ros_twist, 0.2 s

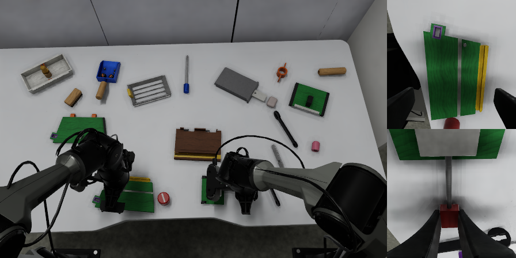R 192 -139 19, -1 -24 -97, 100 -6 0, 19. L 192 188 63, -10 1 -100, 99 -10 -10, 100. Camera 9 2 853, 40 0 -92, -1 -100 -1

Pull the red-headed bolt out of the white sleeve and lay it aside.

right_twist: {linear: {x: -0.003, y: -0.028, z: 0.003}, angular: {x: 0.00, y: 0.00, z: 0.00}}
right_gripper: {position: 0.000}
left_twist: {linear: {x: 0.000, y: 0.000, z: 0.000}, angular: {x: 0.00, y: 0.00, z: 0.00}}
left_gripper: {position: 0.100}
